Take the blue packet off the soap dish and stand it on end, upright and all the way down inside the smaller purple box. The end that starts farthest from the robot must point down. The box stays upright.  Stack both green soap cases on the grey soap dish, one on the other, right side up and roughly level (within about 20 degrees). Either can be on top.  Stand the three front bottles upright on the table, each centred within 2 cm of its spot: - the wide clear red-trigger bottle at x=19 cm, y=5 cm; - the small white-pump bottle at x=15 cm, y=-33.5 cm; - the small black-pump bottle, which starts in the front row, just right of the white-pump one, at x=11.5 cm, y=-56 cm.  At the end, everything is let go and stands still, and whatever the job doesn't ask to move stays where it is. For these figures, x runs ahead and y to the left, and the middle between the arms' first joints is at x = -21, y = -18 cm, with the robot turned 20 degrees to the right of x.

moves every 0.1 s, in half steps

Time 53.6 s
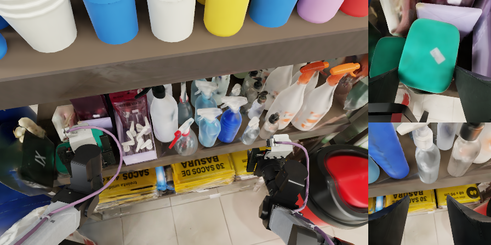C561 R562687330491532594600500509058 L428684325463542583592507538084

L502500501500502500505
hold
hold
hold
L515496474498502499500
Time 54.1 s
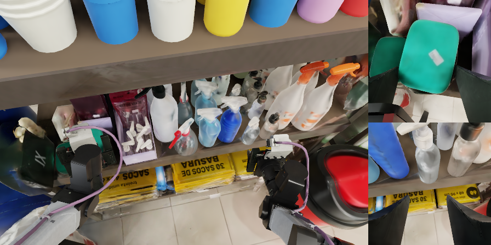C561 R562687330491532594600500509058 L429684325463543583592507537086

L527492446497502498500
L528486437498500496500
L524478436503494495500
L522480432502490497500
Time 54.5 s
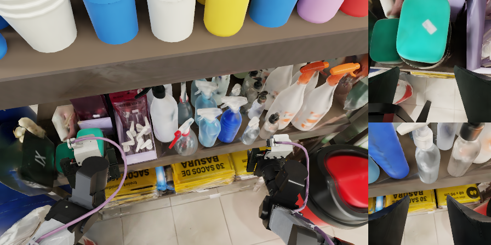C561 R562687330491532594600500509058 L435684313468548582594509531086

L516480441505488496500
L482486459509488494500
L453492470510492492500
L429512476503498495494
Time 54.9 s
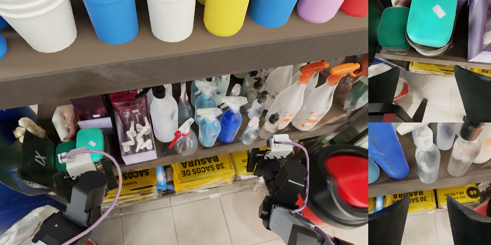C561 R562687330491532594600500509058 L431681306466546582593503537085

L429532481494508501494
L446538487489520502500
L479526495491526503500
L493520503493528503500
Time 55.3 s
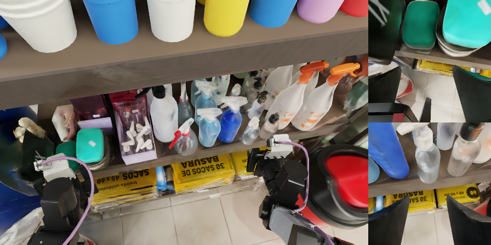C561 R562687330491532594600500509058 L420686303465548580592503538081

L492516504496526502500
L484516502497520501500
L490514500497520501500
L496510502497518501500
